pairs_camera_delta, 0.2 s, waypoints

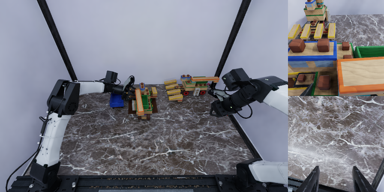R 336 77 615, -10 44 89, 96 -19 20, 43. L -51 -15 854, 94 21 29, 8 66 -75, 63. Camera 660, -1 -76 -65

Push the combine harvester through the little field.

R: position x=+0 y=+0 z=+0 rotation rx=+0.1 ry=+0.0 rz=+0.0 grip=+1 | L: position x=-6 y=+2 z=+8 rotation rx=-0.6 ry=+0.6 rz=+0.9 grip=-41
